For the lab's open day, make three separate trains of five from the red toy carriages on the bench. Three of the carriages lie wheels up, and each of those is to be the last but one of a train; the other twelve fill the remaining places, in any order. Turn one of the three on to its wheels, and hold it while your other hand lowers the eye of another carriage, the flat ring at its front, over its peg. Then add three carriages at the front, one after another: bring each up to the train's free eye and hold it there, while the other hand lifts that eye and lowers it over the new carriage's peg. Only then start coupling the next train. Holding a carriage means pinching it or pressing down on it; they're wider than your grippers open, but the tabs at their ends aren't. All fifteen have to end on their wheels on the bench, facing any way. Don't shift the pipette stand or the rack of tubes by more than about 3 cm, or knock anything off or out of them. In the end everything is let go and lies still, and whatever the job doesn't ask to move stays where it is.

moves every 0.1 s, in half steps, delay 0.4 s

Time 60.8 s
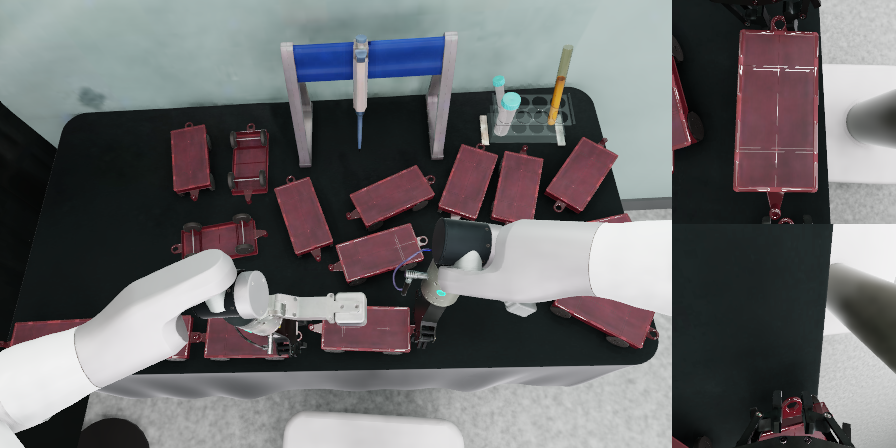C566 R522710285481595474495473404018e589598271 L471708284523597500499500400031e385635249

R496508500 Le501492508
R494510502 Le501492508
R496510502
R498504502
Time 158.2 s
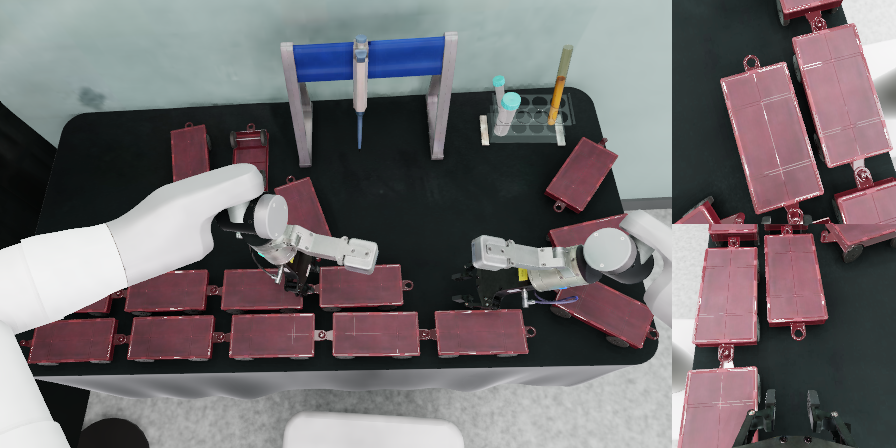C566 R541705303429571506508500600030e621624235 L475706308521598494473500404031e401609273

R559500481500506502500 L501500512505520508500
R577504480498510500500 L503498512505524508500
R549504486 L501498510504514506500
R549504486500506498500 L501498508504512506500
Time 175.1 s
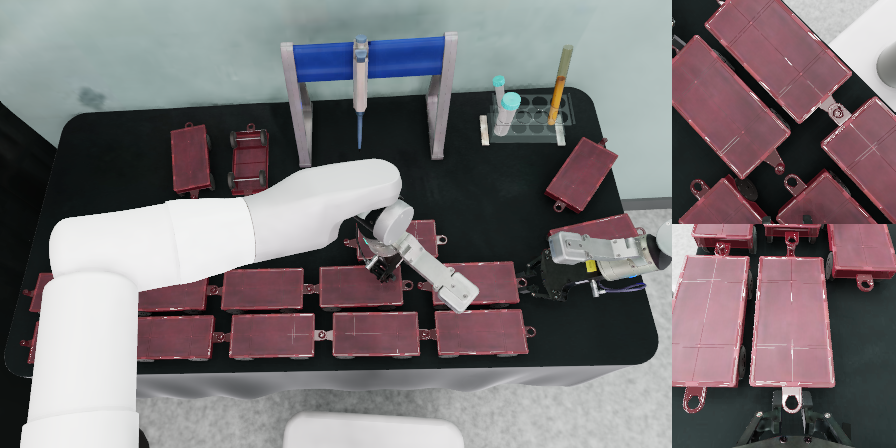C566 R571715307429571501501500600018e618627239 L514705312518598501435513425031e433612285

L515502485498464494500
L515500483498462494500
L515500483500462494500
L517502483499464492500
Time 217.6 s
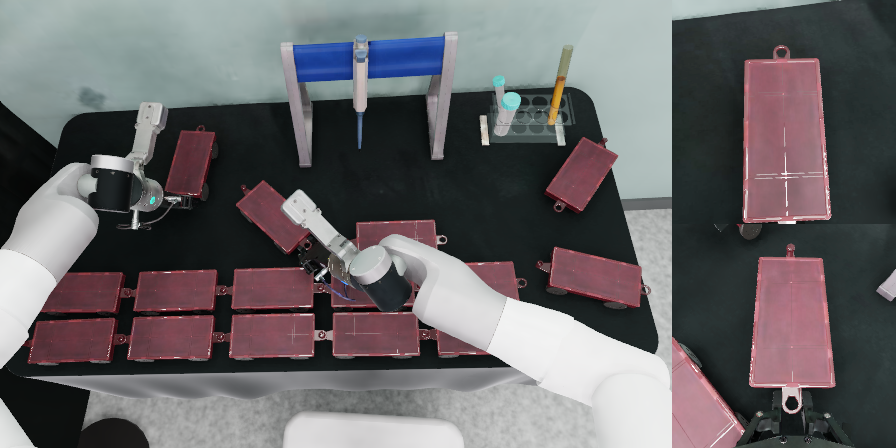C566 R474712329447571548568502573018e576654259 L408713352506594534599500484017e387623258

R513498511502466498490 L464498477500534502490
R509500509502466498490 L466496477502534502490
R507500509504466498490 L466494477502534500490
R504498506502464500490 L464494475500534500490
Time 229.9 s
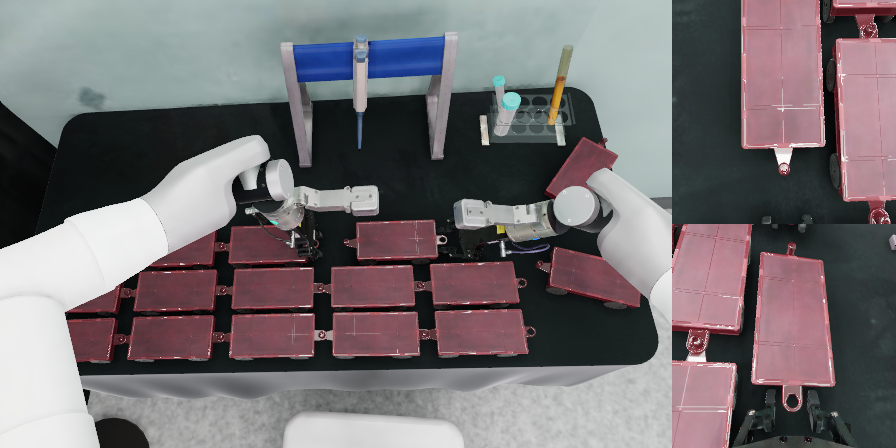C566 R538715329429569512501485599030e606631254 L477714328523597500500500400031e411614279

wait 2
R498500500500500500469 L500500500500500500469
R498500500500500500469 L500500500500500500469
R500500500500500500481 L500500500500500500481
R500500500500500500483 L500500500500500500483
R500500500500500500483 L500500500500500500483
R500500500500500500483 L500500500500500500483
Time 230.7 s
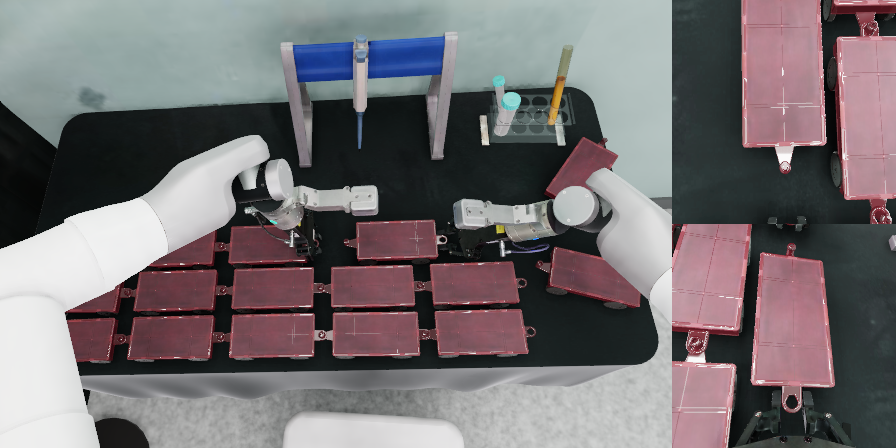C566 R538715329429569512501485599019e605631254 L477714328523597500499500400019e411614279

L490500501
L480500500
L458500499
L446500500
L432500501
L426500500
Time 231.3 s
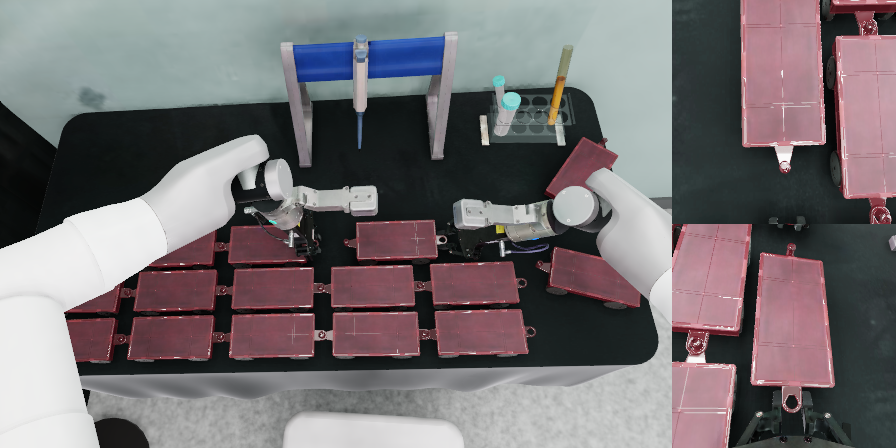C566 R538715329429569512501485599018e605631255 L476714328523597500499500400018e410614278

L442500501
L442500501
L434500499
L440500501
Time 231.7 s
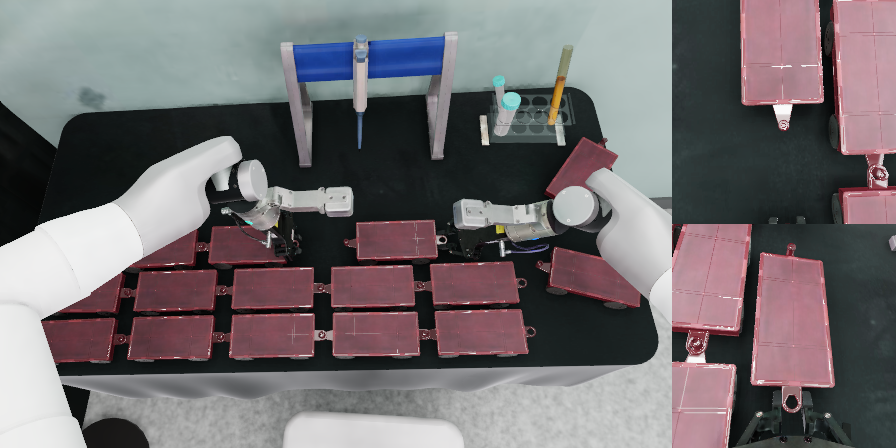C566 R538715329429569512501485599018e605631255 L465714328523597500499500400018e405612275

L442500501
L434500501
L444500502
L450500502e478506480
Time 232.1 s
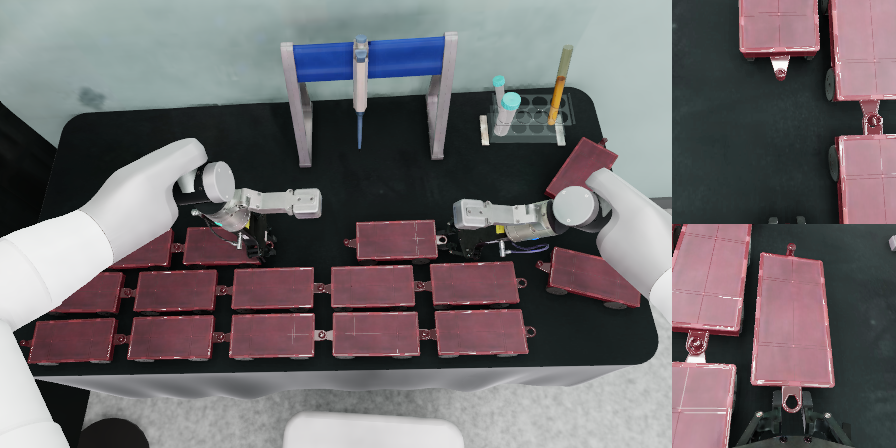C566 R538715329429569512501485599018e605631255 L453714328523597500499500400018e399611271

L448500500e478508480
L442502503
L446500502
R484488499 L454500500
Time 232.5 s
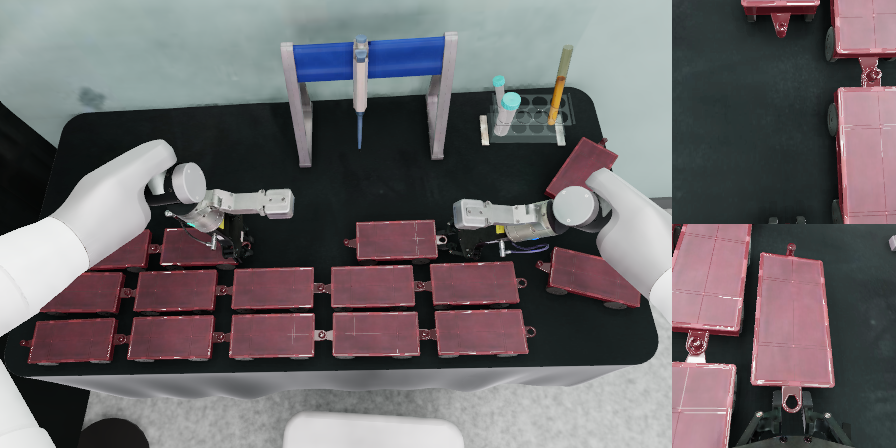C566 R538715329429569512501485599018e605631255 L442714328523597500498500400018e394611268

R468478501 L458500499
R446478502 L464500501
R432486505 L464500501
R440490501 L474500500
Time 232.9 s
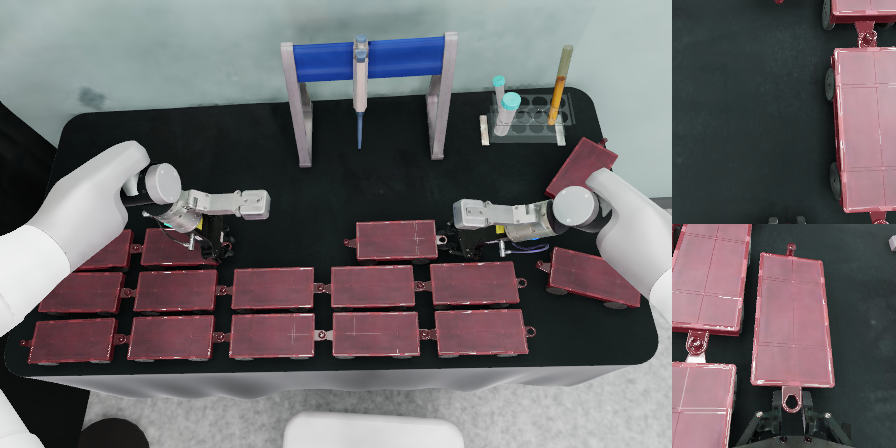C566 R537715329429569512501485599018e605631255 L433714329523597500498500400018e391611265

R440492503 L480500500
R434494505 L482500501
R428492502 L482500501
R430494504 L482500499
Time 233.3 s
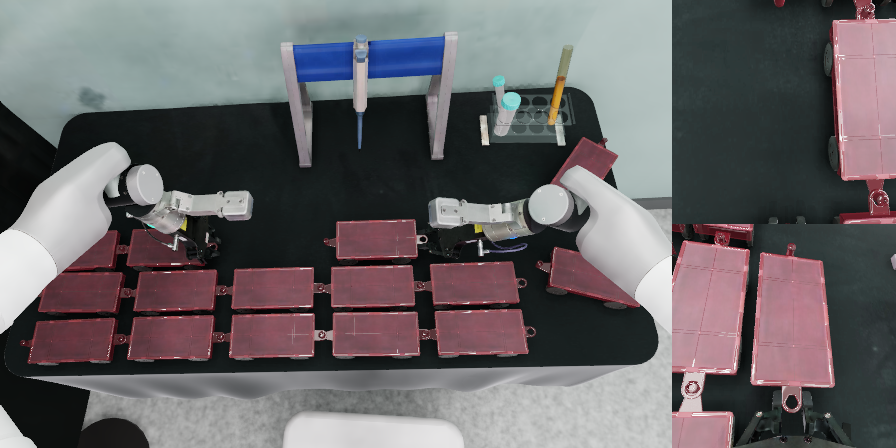C566 R527713329429570512501485599018e603631257 L426715328523597500499500400018e389611263

R428494504502500498490 L484500499
R428494504 L484500499
R428492502 L484500499
R428494504 L482500499
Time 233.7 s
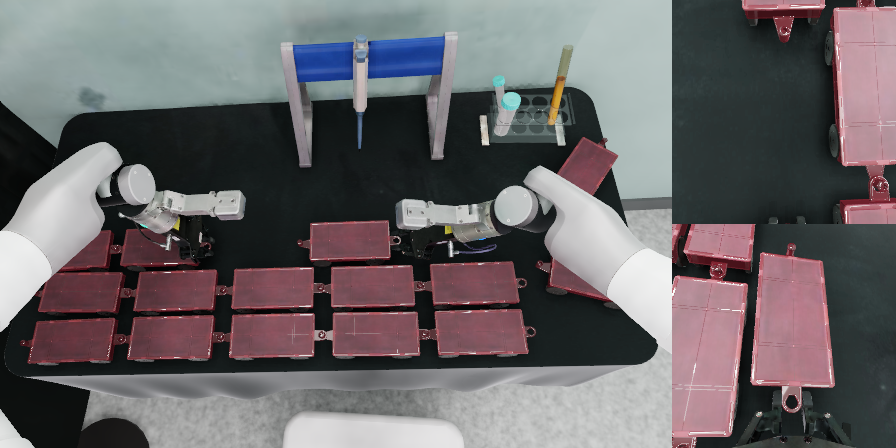C566 R514712329429570512501485599018e599633260 L423714329523597500499500400018e389611262

R432494503e461518515 L482500499
R430494504e459520513 L484502499
R428496504 L486502499
R430496502 L488502499
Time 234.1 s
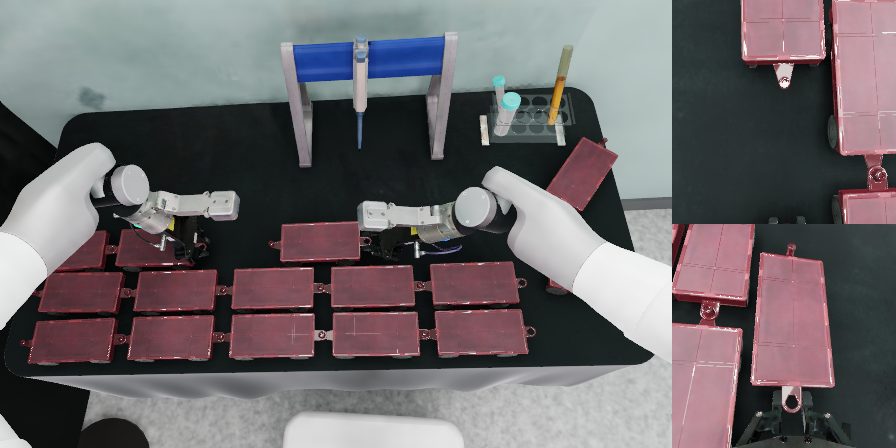C566 R500712329430571512501484599018e592635264 L421714329523597500499500400018e388611262

R432496503 L488500499
R430498504 L486500499
R430498502 L486500499
R442506503498500500490 L490500499
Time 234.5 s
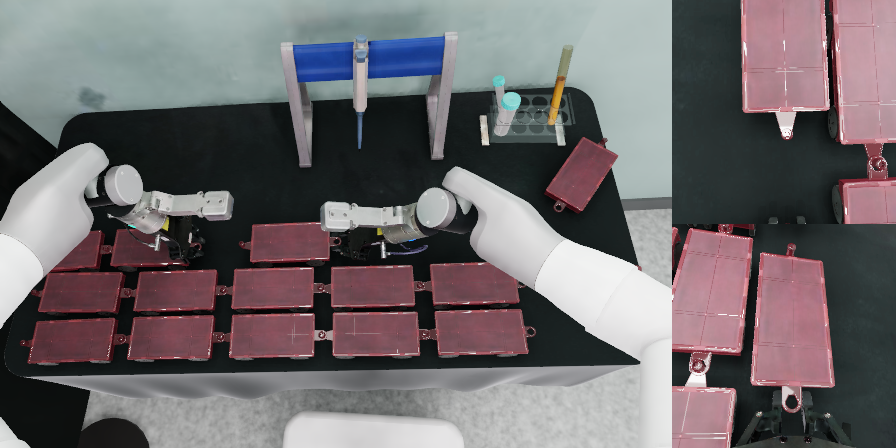C566 R486712329430570512501484599018e583638267 L419714329523597500499500400018e388611262

R450514504 L492502499
R468514503 L494502498
R482512499 L496502498
R496506502 L498488498499498492490
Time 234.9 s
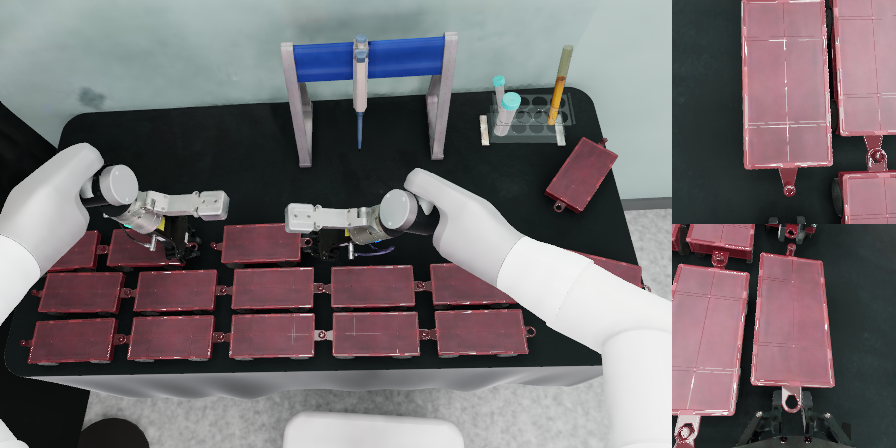C566 R473712329430570512501484599018e574639270 L417714329523597500499500400018e388611261

L498478498501498486490
L498472502501498486490
L502472500501500490490
L510482503
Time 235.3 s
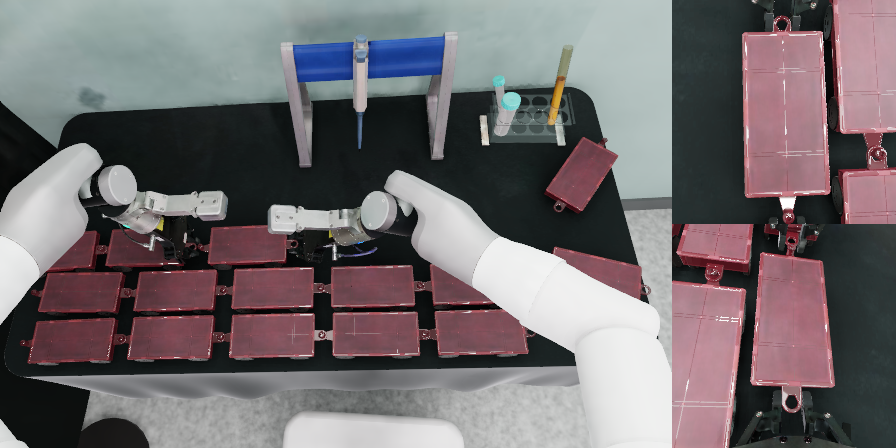C566 R467714330430570511501485599018e567640271 L417714329524597500499500400018e387611261

L518492501
L520496500
L514496503
L514498503
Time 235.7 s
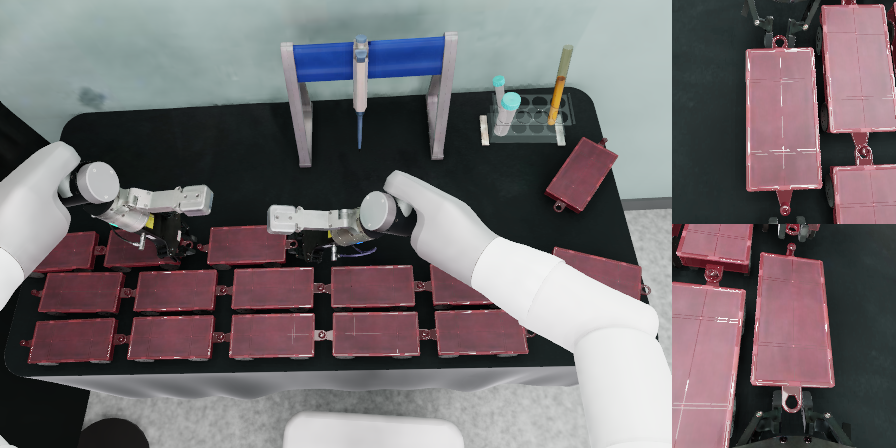C566 R466714330430570511501485599018e567641271 L416710328531595500499500400018e386610259

L518500503
L520500502
L514502501
L508506499
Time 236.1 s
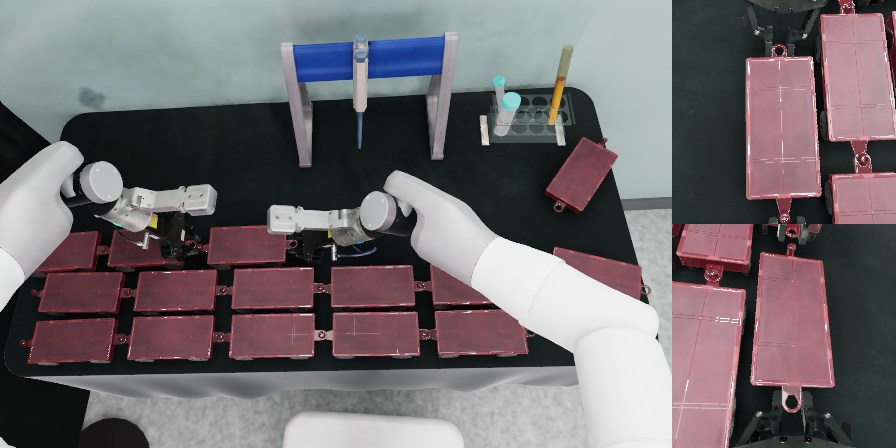C566 R466714330430570511501485599018e567641271 L419709328531595500499500400018e385610259

L506504500
L504502500
L504500502
L504500502
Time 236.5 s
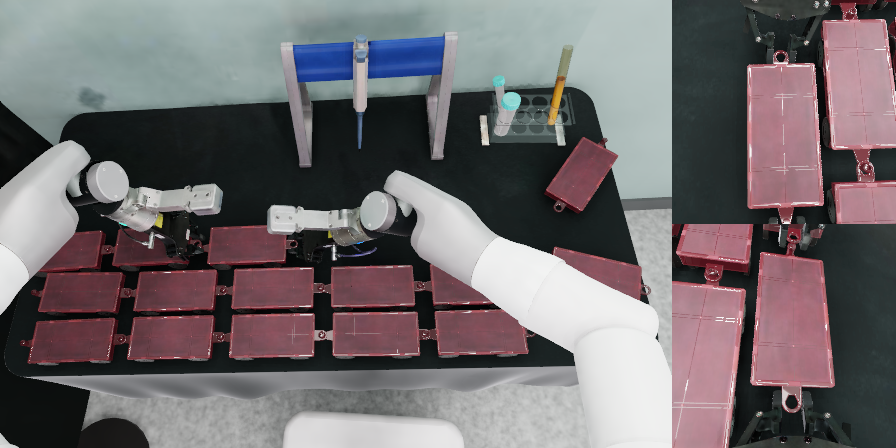C566 R467714330430570511501485599018e567641271 L421710328531595500499501400018e386610259

L504498502
hold
hold
hold
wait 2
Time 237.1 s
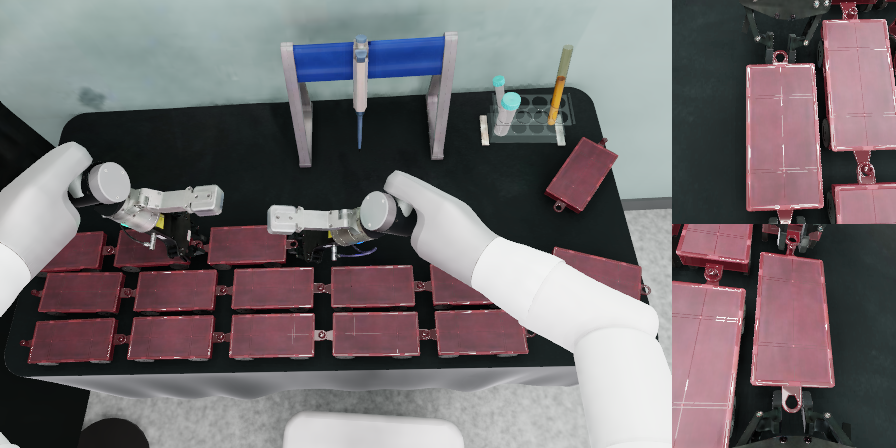C566 R467714330430570511501485599018e567641271 L421710328532595500499501400018e386611259

hold
L500506500
L500512500
L500510500
L500510498
L500512498
L500516498
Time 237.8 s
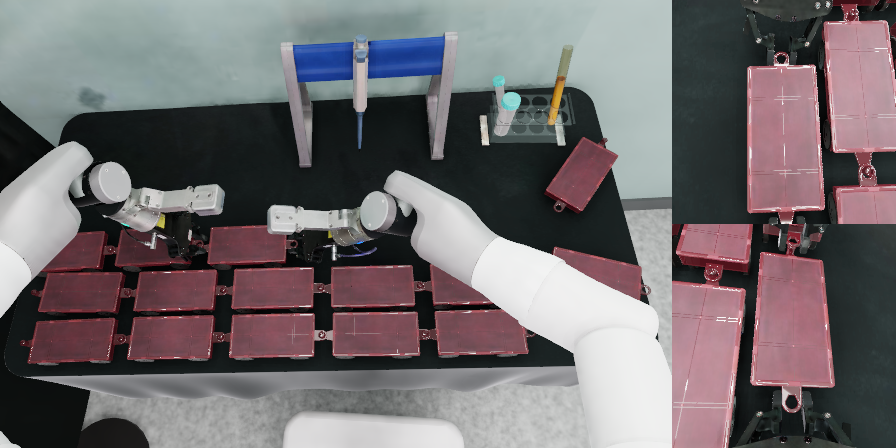C566 R467714330430570511501485599018e567641271 L421711329532595500499501400018e386611260

L500518498
L498512498
L498506496
L498504496
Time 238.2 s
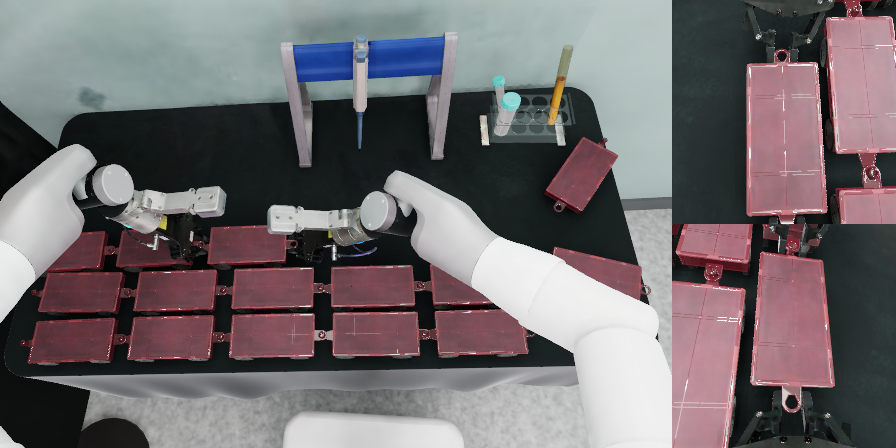C566 R467714330430570511501485599018e567641271 L421712329532595501499501400018e387611260

L500504496
L500502496
L500502496
hold
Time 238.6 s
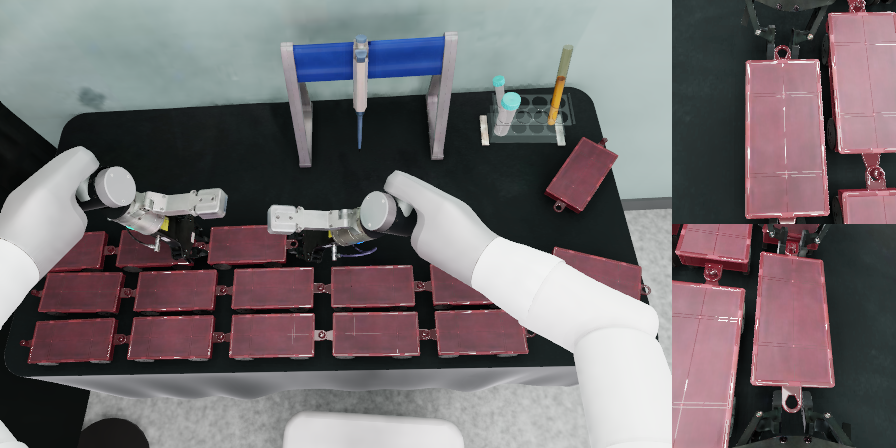C566 R467714330430571512501485599018e567641271 L421714329532595501499501400018e387612261

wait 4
R500500500500500498514 L498502500498500500514
R498500500500500498514 L498502500498500500514
R498498500502498500512 L500500502500500500512
L502498504
R504476500 L504476502
R508454499 L504456502
R533448505500510502500 L528454504
R553456510498518502500 L552466504
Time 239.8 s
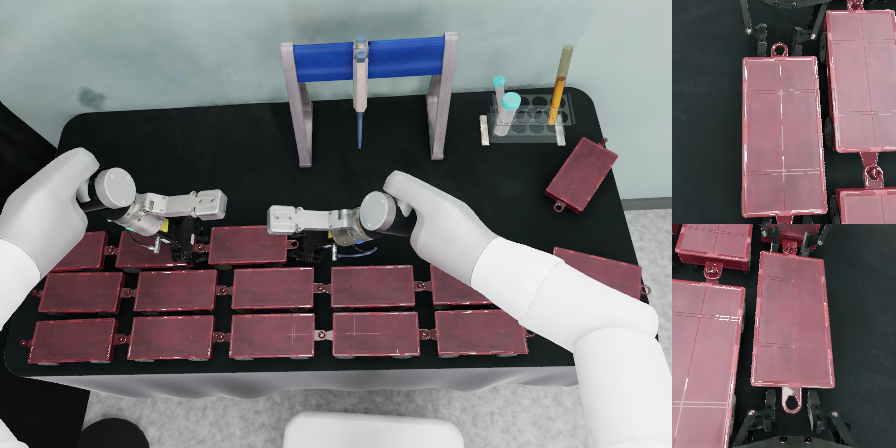C566 R467715330430571511501485599031e568640271 L421715328532595500499500400030e387612261

R549472508498516500500 L550478502
R549484506500518500500 L548488502500502502500
R561492505500522502500 L552496502
R573502506498524502500 L562498501
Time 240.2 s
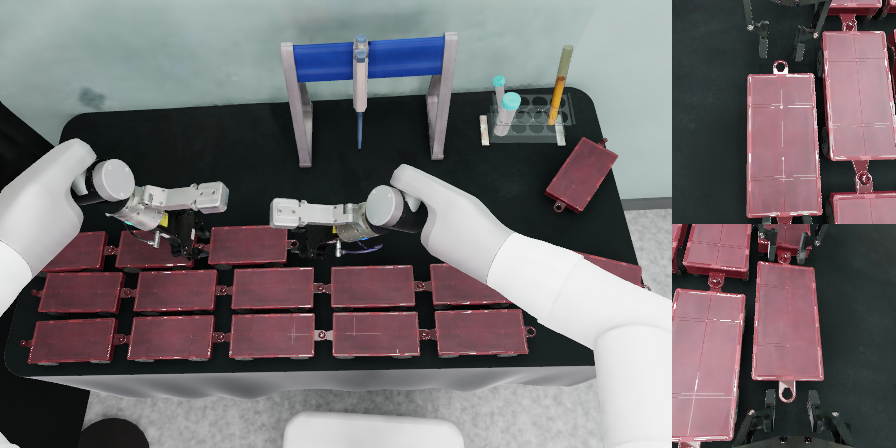C566 R471707330431571514505485599031e574638271 L425708328532595500500500400031e386610260

R573502504498526500500 L552498502500500502500
R573500504498526500500 L548498500
R569500505498524502500 L546498500
R571500506498526502500 L544498501
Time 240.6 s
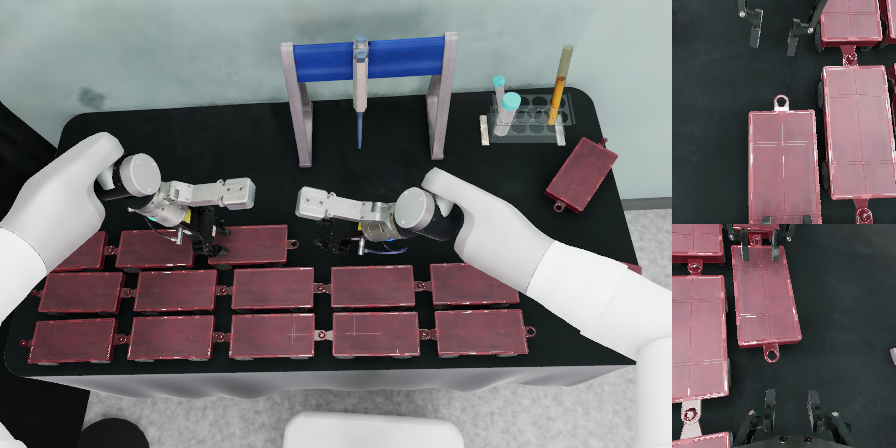C566 R483705332434571523519486597031e585638267 L435706328531595500499500400031e388609262

R573500506498526502500 L542498501500500502500
R571500504498524500500 L540500499
R573502506498526500500e535514457 L534500499
R573500506498526502500e533514455 L526500500
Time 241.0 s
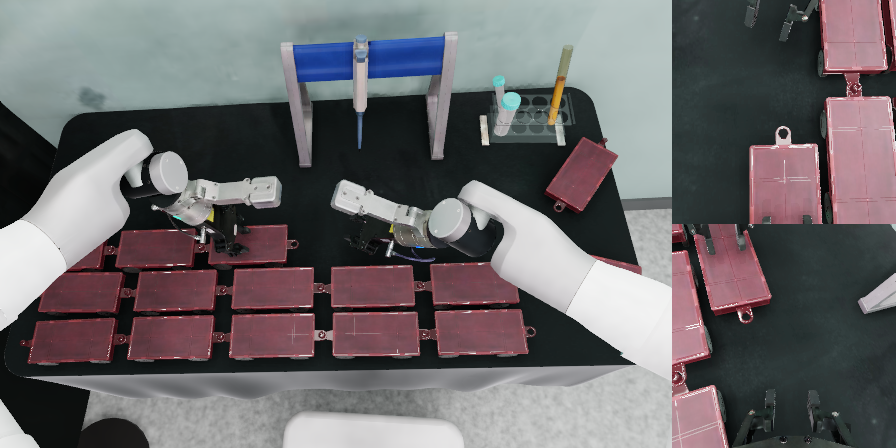C566 R497705333439571535537487592031e595639260 L444706328530596500500500400031e391609265

R571502504498526502500 L524500500500500502500
R571502504498526502500 L524500500
R573502506498526502500 L524498498
R575502506498524500500 L520498500
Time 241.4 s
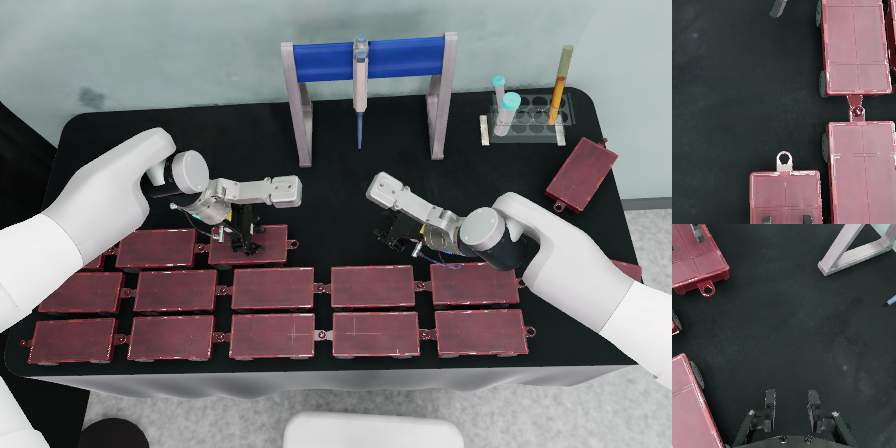C566 R512705335445571544553488584031e603640252 L451706328529596500500500400031e394609268

R573500506500524500500 L522500500500500502500
R575500506500526500500 L522500500
R573502504498526502500 L522500498
R573502506498526502500 L520500500498500502500
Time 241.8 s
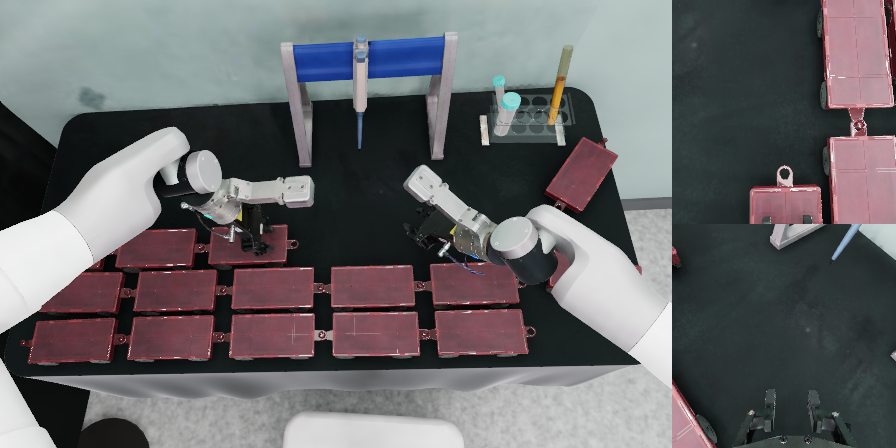C566 R527705336453571553568490573031e609640244 L455706328528596500500500400031e396609269

R573500506500526502500 L522500500
R569500507500526502500 L520500500
R571500506500526502500 L514502501
R573500506500528502500 L512504501
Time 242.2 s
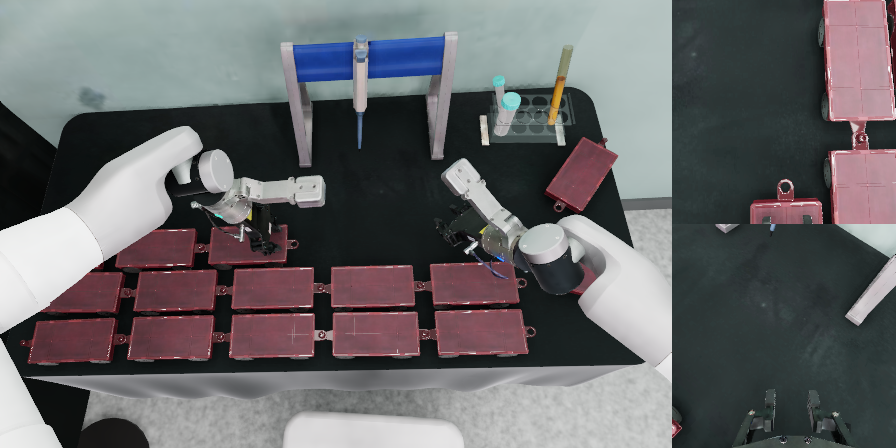C566 R541705338463571560580491559031e613639238 L459706328527596500500500400031e398609271

R563500505500524500500 L510504501500500502500
R561500505500528502500 L512504501
R569498507500534502500e502512480 L514504501
R548500504500522500500e501512484 L510502501
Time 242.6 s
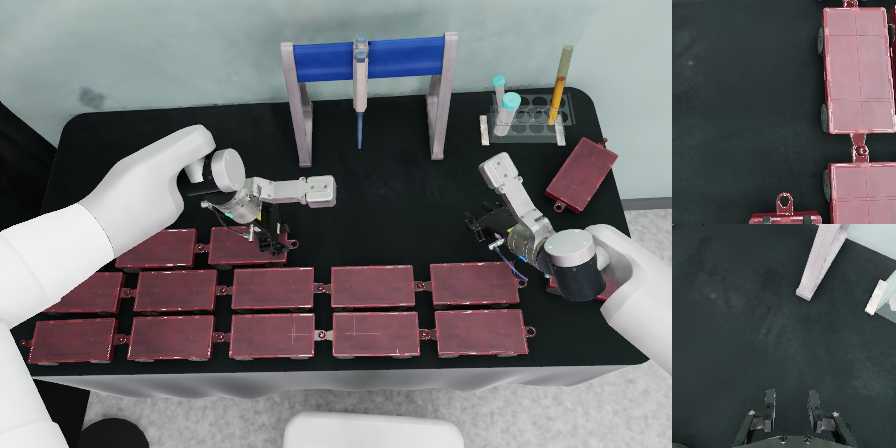C566 R556705339474571566590493543031e616638233 L462706328526597500499500400031e400610272

R540502503498522502500 L510502501500500502500
R550504504498532504500 L512504503
R557502506500538504500 L514506501
R548502504500538504500 L512506501500498502500
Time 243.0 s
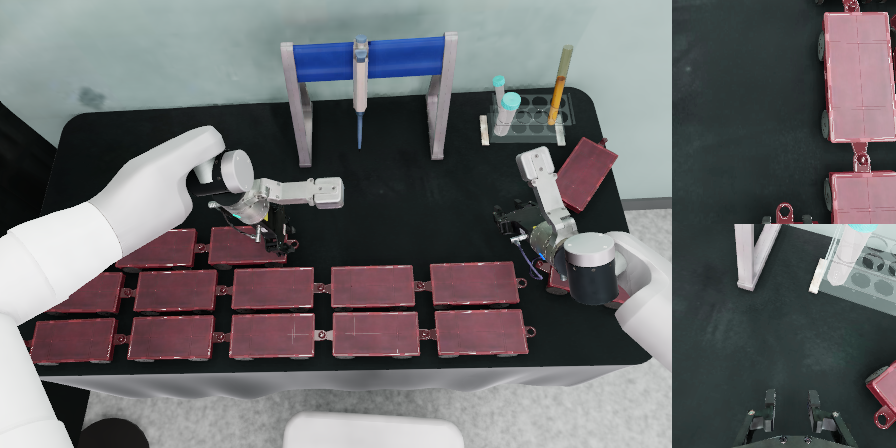C566 R569705341488571570597493524031e617639230 L465707328525597500499500400031e401610273

R540500503500538502500 L508502501
R536500503502538502500 L506500502
R530502504502538504500
R528504502500536504500
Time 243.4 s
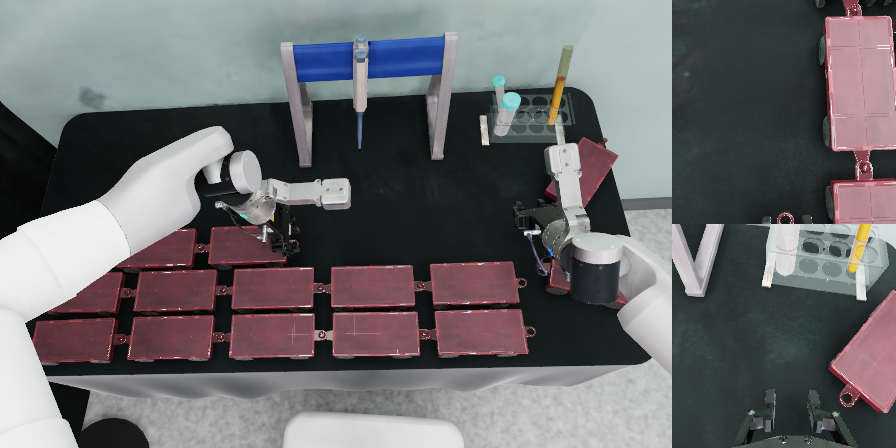C566 R579705341503571570600495501031e616641228 L467708328524597500499500400031e403611274

R524502504500536504500
R522500504502538504500
R510500503502522502500
R506498504502520502500
